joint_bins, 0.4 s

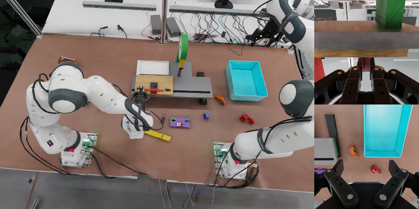R joints 0 2 -5 -93 0 91 -5, 549 -569 427, -8 -1 -100, 3 -100 0, 88. L joints -45 29 -30 -139 109 82 19, 372 118 170, 100 3 0, -3 100 0, 12. Camera -163 -22 1113, 41 2 -91, 7 -100 1

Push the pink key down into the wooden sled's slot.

128 128 128 128 128 128 128 255 128 127 128 127 127 127 128 75
